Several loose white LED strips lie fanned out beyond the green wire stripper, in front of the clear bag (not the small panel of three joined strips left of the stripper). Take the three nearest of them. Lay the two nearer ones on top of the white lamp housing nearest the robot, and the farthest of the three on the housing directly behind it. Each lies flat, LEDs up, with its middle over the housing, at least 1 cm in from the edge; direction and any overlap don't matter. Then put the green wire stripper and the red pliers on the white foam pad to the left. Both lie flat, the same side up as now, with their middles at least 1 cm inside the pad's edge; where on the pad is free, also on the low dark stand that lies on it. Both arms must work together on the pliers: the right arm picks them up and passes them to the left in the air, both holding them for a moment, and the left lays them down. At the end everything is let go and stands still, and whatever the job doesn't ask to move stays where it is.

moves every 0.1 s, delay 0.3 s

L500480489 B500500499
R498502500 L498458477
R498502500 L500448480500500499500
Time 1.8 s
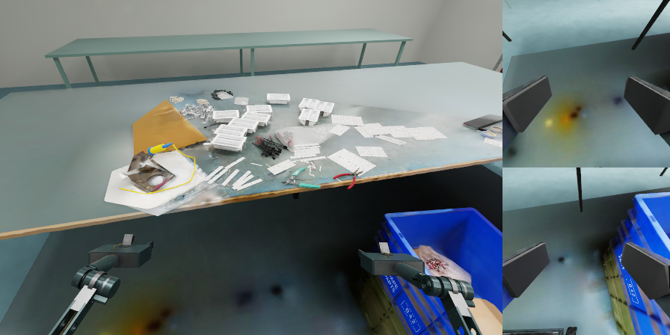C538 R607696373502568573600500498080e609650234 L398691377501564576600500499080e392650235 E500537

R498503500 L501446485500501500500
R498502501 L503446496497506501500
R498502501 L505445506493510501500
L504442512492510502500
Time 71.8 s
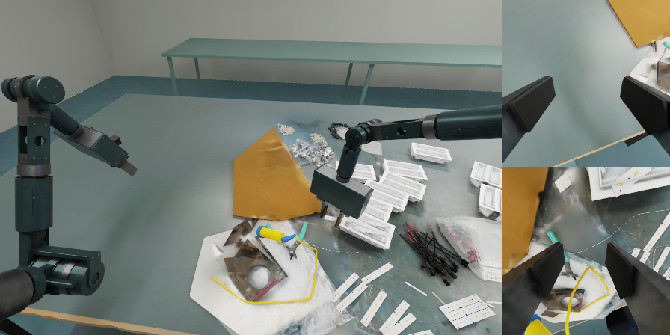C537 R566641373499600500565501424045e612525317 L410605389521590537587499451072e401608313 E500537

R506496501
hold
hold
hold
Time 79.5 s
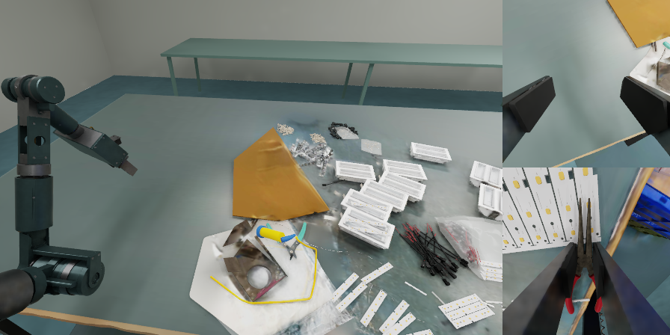C537 R709667279499600501514501401016e681525235 L410605389521590537587500451072e401608313 E500537

R500492502e499498493
Re501503494
hold
hold
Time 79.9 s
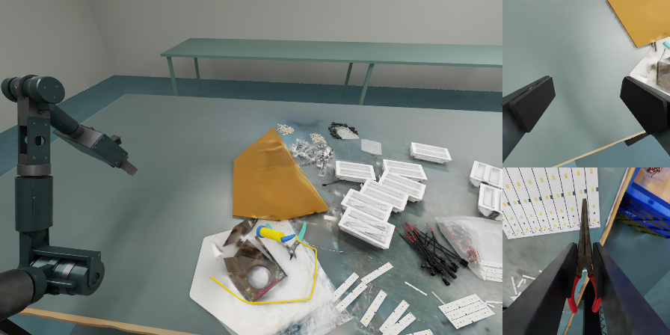C537 R708653280501600500515500401015e677515234 L410605389521590537587500452072e401608313 E500537

hold
hold
hold
R500499502e500500499
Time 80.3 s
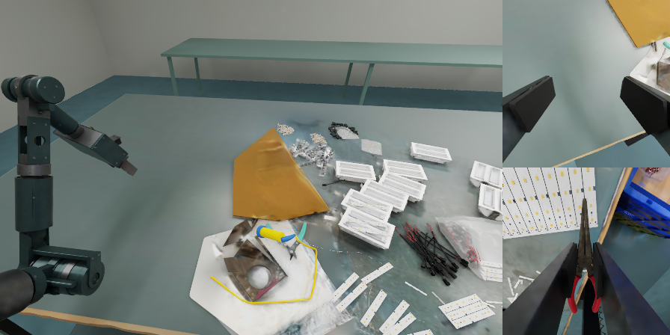C537 R707653280500600500515500401015e677516233 L410605389521590537587500451072e401608313 E500537

R499495508501501499490e498497502
R497489516e496492507
R494485523501502498490e494490512
R492480532502503496490e492486516
R487477538502503496490e490484519
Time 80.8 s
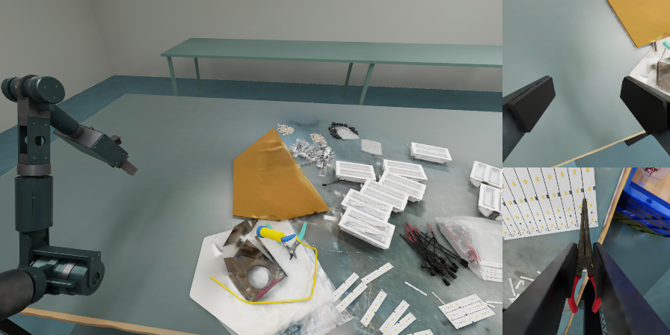C537 R707652283500600501513501401015e676515234 L410605389521590537587500451072e401608313 E500537

R482475544502503496490e487483524
R475475549502502496490e485483528
R468476552502502496490e482483531
R459478553503502496490e479483534
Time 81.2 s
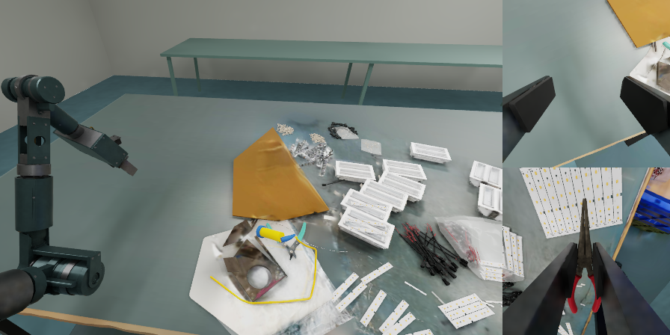C537 R702642299507600505507504400015e672508242 L410605389521590537587500451072e401608313 E500537

R449480553503502497490e476484536
R440485550502501497490e474486538
R432490547e472489540
R424495542501499499490e469492542
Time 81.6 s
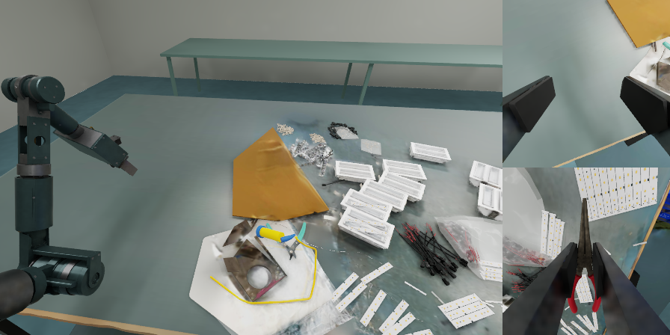C537 R685632322512599508503507400015e664502257 L410605389521590537587499451072e401608313 E500537

R417500536502499500490e467495541
R412505526e466498540
R409510517499499502490e465502540
R408513508499498503490e464505538
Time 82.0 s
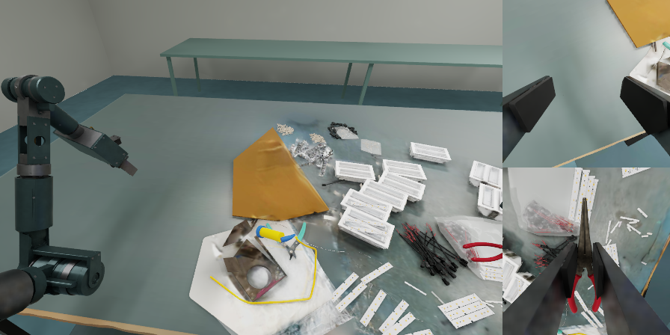C537 R653629341514599510502510401015e651498274 L410605389521590537587499451072e401608313 E500537

R407515499499498504490e464507535
R411516490497498503490e463509533
R417516483496498503490e465511530
R423515478497498504490e468511525
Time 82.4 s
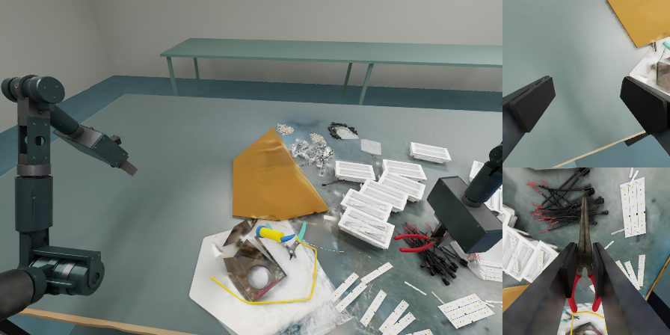C537 R613634346510599509502509400015e636499290 L410605389521590537587499451072e401608313 E500537

R430515474497499504490e470512521
R440512474496499504490e473511518
R450510474496499503490e477510514
R461507478497499502490e482509511
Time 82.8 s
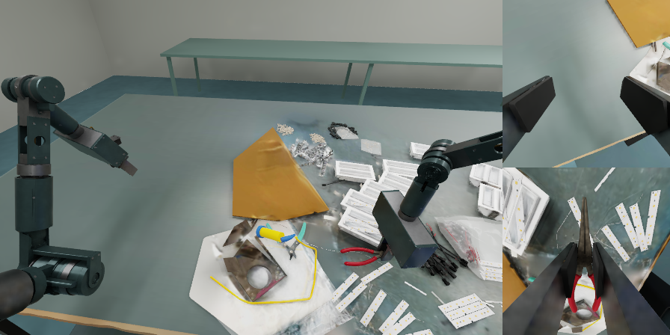C537 R580641338504600505503505400015e623504301 L410605389521590537587499451072e401608313 E500537

R472504483e488506507
R484503490499500501490e493503504
R494501496e498501501
hold
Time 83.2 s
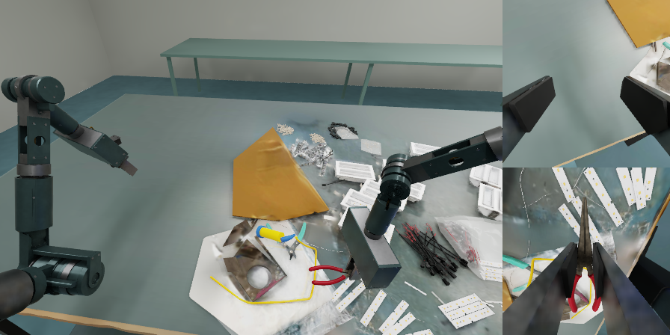C537 R562644329500600501504501400015e615507306 L410605389521590537587499451072e401608313 E500537

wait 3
R493499499500498500490e493498500
R473498495501495500490e473495501
R454498488501492500490e453493500
R445500481500490500490e442493497
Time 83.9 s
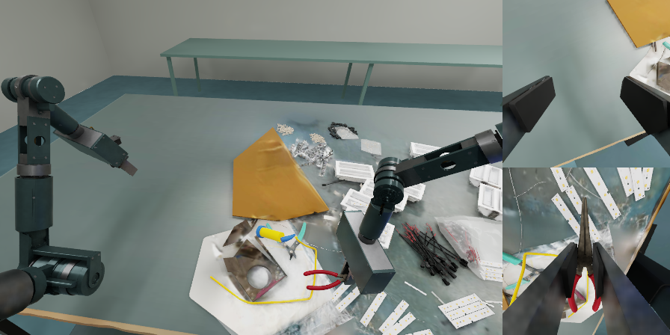C537 R560644327500600500506500400015e609508307 L410605389521590537587499451072e401608313 E500537

R451502479500490500490e446495494
R469502484500493499490e465498494
R489502493e485500498
R498500499
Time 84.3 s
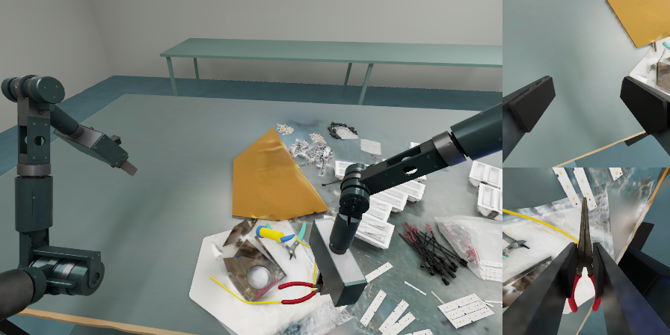C537 R539645320500600500518500402015e594506307 L410605389521590537587499451072e401608313 E500537

hold
hold
hold
L503501500e501502499
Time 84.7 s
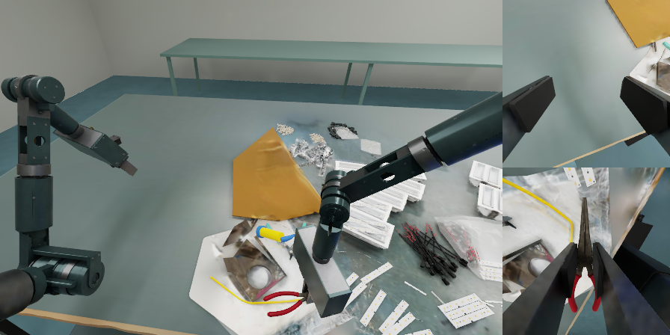C537 R535645318500600500522500402015e587506306 L410604389521590537587500451072e402608312 E500537

L514505499500502502500e503504497
L528510498501506504500e505507495
L542515495501509504500e507511493
L555520490500511504500e510513492
L566525484500513505500e512514490
L576529475500515505500e514516488
L583531465500517503500e516517486
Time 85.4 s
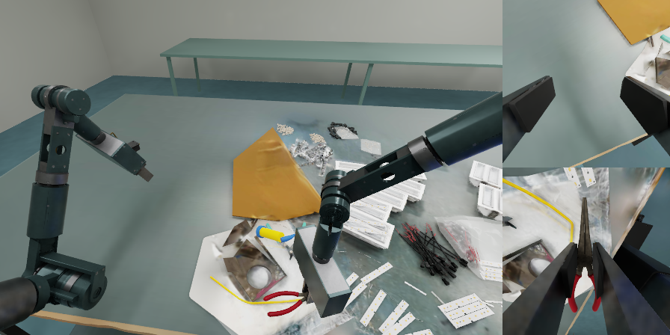C537 R535645318500600500522500402015e587506306 L428611387520591536581505441072e405612310 E500537

L587532456499519502500e517517484
L588531446499519501500e518516483
L585529436499519499500e518517481
L579527429498519498500e518516481
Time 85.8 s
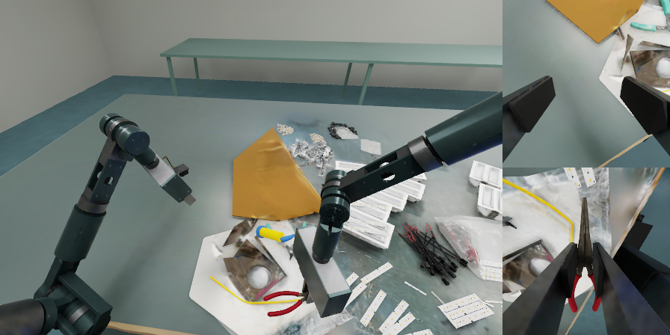C537 R535645318500600500522500402015e587506306 L462623373524592531563509423072e411619304 E500537

L571522426497518497500e518514481
L561517427497517497500e516512482
L550512432498515497500e514510484
L539508441498512497500e511508486
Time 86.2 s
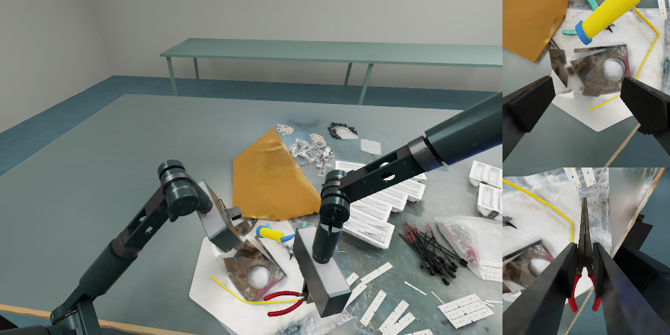C537 R535645318500600500522500402015e587506306 L497635343534592521540506409072e418625297 E500537

L526505456498508497500e508505490
L514503474499505498500e504503494
L505501490e502501498
L501500498
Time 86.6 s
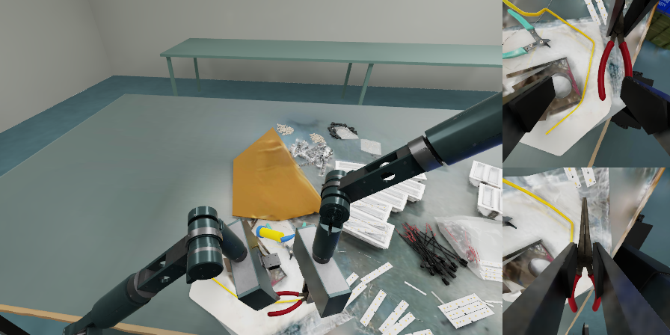C537 R535645318500600500522500402015e587506306 L514639318541590511523501403072e423629291 E500537

hold
hold
hold
L501503498
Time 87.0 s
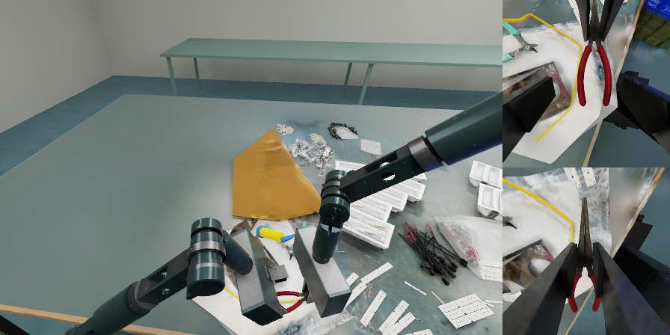C537 R535645318500600500522500402015e587506306 L515639316542590510521501402072e424630290 E500537

L502505496
L502506495499500501500
L502505495
L502504496
L501504497
L501504497
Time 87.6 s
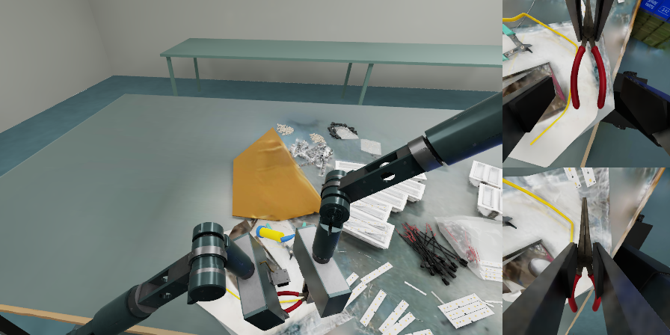C537 R535645318500600500522500402015e587506306 L516640313542590508521499402072e424630289 E500537

L501503498
L501503500
L502503500
L501504500
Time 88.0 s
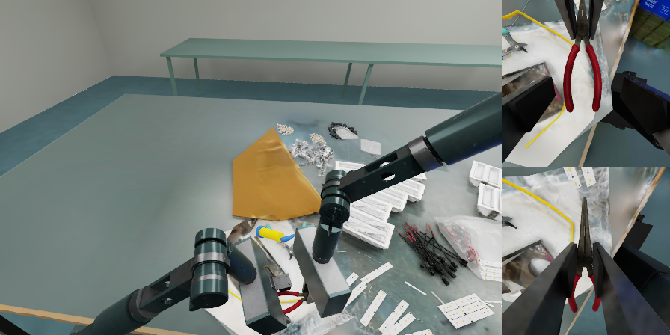C537 R535645318500600500522500402015e587506306 L517642312543590508521499402072e424631288 E500537

L501504501
L502504501
L502504500
L501504500
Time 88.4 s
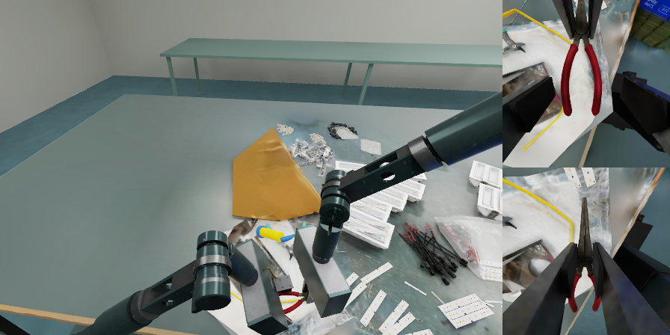C537 R535645318500600500522500402015e587506306 L518643312543590508521499402072e424631287 E500537

L501504500
L502504500e503503494
L502504500e504503493
L501502500500501500493
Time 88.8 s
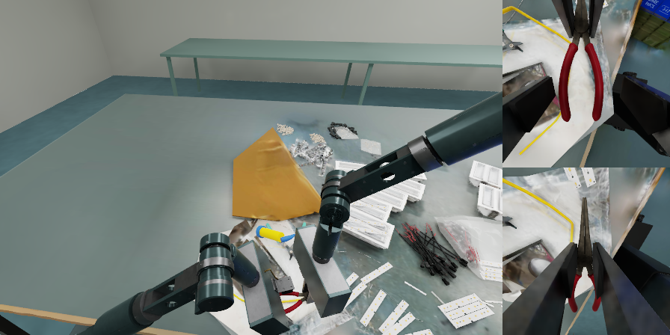C537 R535645318500600500522500402015e587506306 L519645312543590508521499402072e424632287 E500537

L500500500500501500493
L500499500500500500487
L500500500500500500487
L500500500500500500487
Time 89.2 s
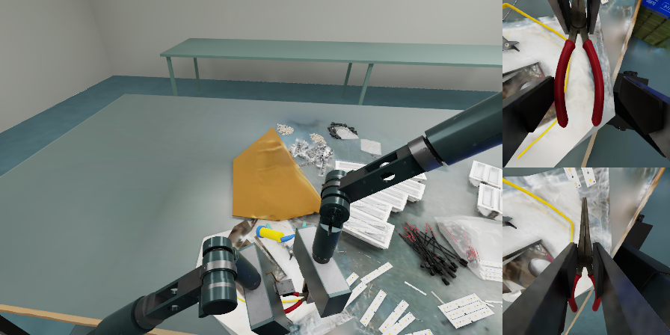C537 R535645318500600500522500402015e587506306 L519646312542590508520500402066e424632285 E500537

L499500500500500500487
L500500500500500500487
L500500500500500500487
L500500500500500500493
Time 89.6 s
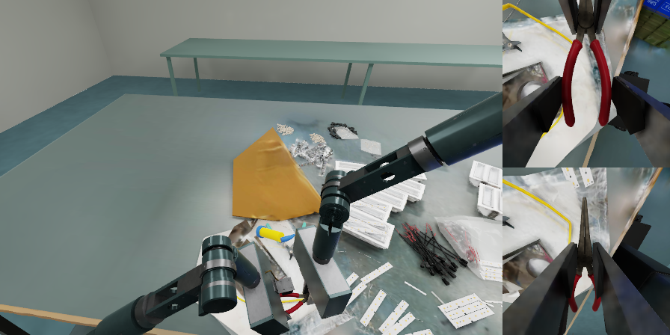C537 R535645317501600499522499403015e587506306 L519646313542590509521500402047e424632285 E500537

L500500500500500500493
L500500500500500500493
hold
hold
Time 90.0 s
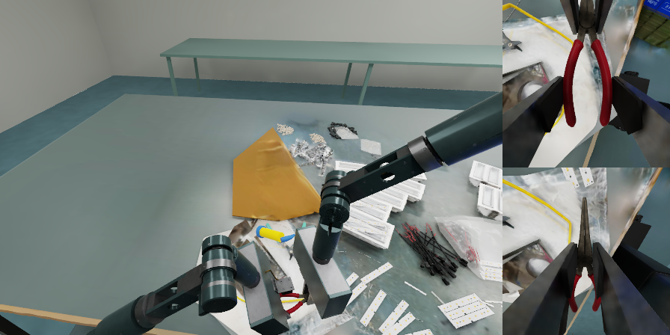C537 R535645317501600499522499403015e587506306 L519646313542590509521500402047e424632285 E500537

hold
R500500500500501500522
R500500500500501500522
R500500500500499500509
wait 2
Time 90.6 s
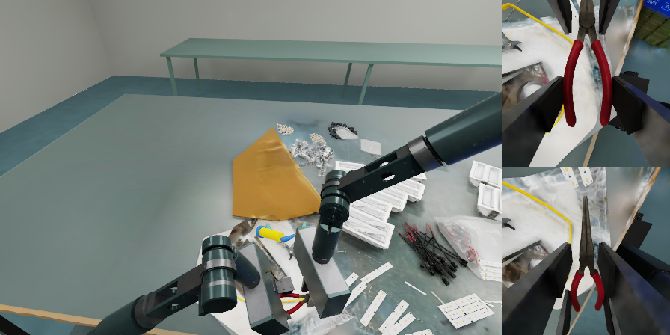C537 R535645317501600499520499402036e587506306 L519646313542590509521500402047e424632285 E500537

hold
R508477502
R516454504
R510470504
R501492502
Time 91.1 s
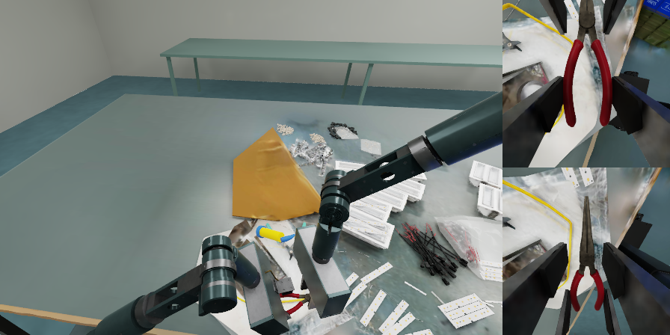C537 R537642318501600499522499402036e589504305 L519646313542590509521500402047e424632285 E500537

hold
hold
hold
L487516504500499501490e486507495
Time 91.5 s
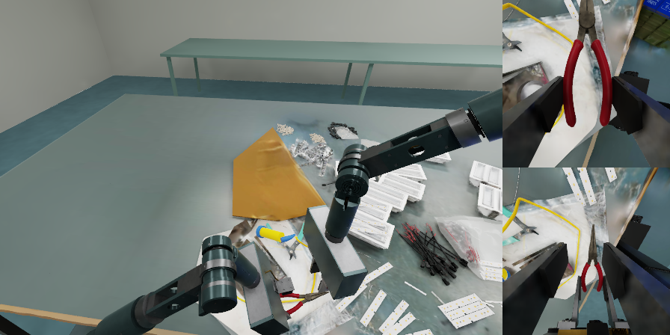C537 R539633321500600501520501402036e595499301 L519646313542590509521500402047e421634284 E500537

L462544509499497502490e458517483
L457548507499497503490e453518480
L476526502500498502490e476508489
L494506500
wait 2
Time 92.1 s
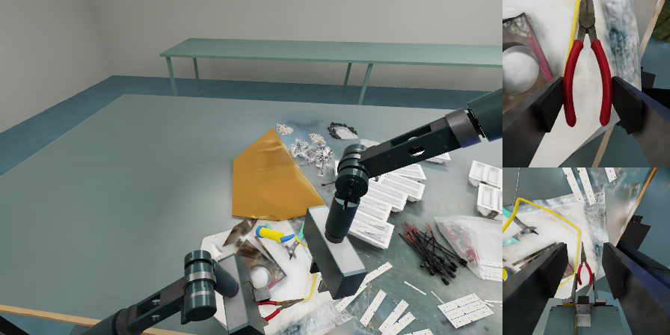C537 R539633321500600501520501402036e595499301 L506662315539592509524499403047e411638280 E500537

hold
L501504496
L501510493
L500512492e507509478
L500511492e511510474
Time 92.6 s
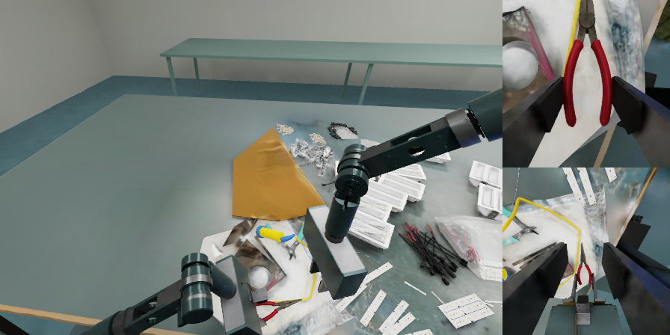C537 R539633321500600501520501402036e595499301 L506662315540591510524500403047e410639278 E500537

L502509493
L501507498
L500504500500500500514e505503491
L499501499500500500514e506502492
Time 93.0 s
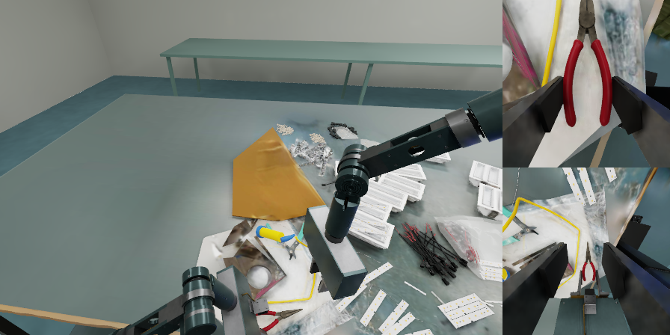C537 R539633321500600501520501402036e595499301 L506667311539592509524499403047e411642271 E500537

L500500499499500500505
hold
hold
hold
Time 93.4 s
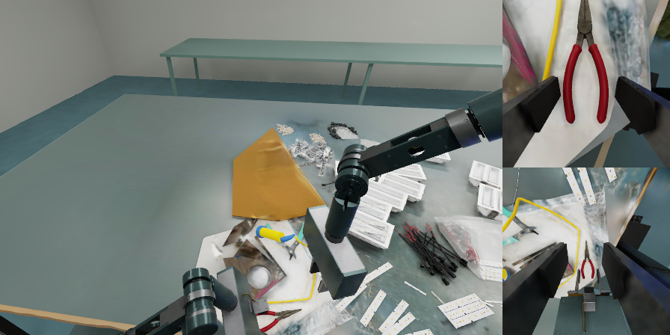C537 R539633321500600501520501402036e595499301 L506668312540591510524500403060e412642269 E500537

L500490500
L500480500
L492466498
L483455496e513496505
L490472498e510498501
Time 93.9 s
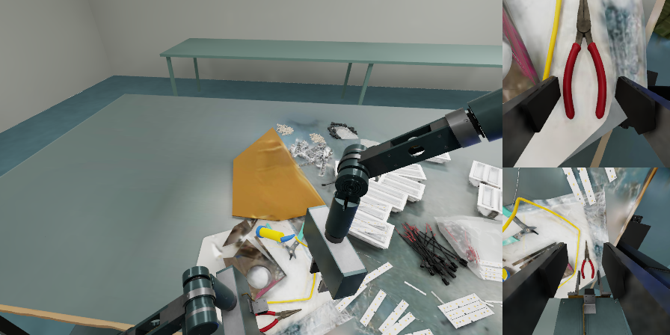C537 R539633321500600501520501402036e595499301 L506664311539592509524500403060e414642270 E500537

L500493500
hold
hold
hold
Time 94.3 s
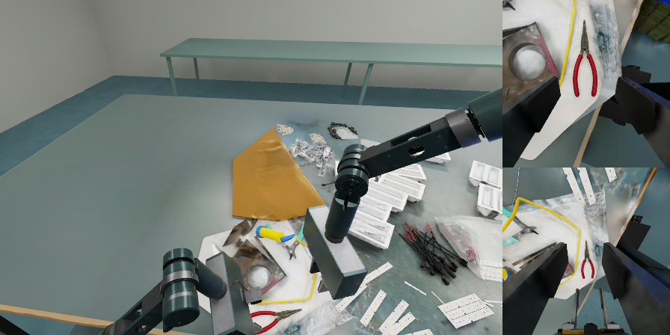C537 R539633321500600501520501402036e595499301 L502652310540591509524499403060e417641272 E500537

hold
hold
hold
hold
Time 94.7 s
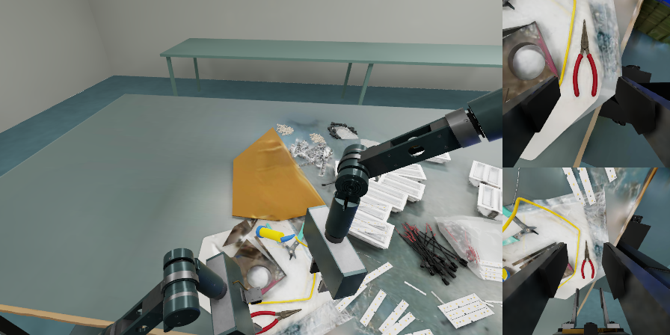C537 R539633321500600501520501402036e595499301 L502652310540591509524499403060e417641272 E500537

hold
hold
hold
hold
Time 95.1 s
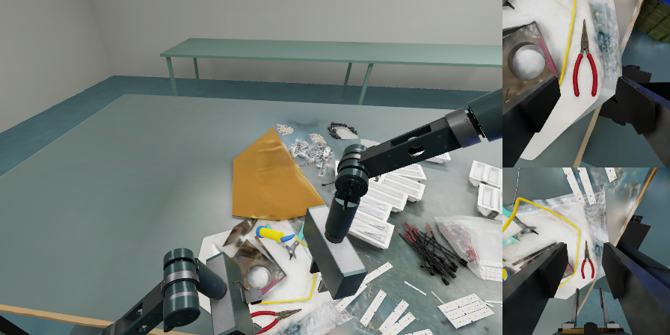C537 R539633321500600501520501402036e595499301 L502652310540591509524499403060e417641272 E500537

hold
hold
hold
hold
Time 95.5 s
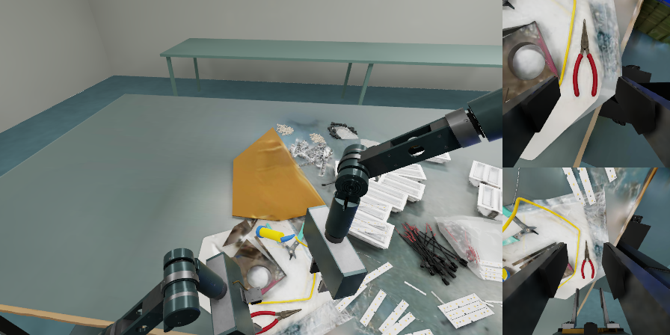C537 R539633321500600501520501402036e595499301 L502652310540591509524499403060e417641272 E500537

done
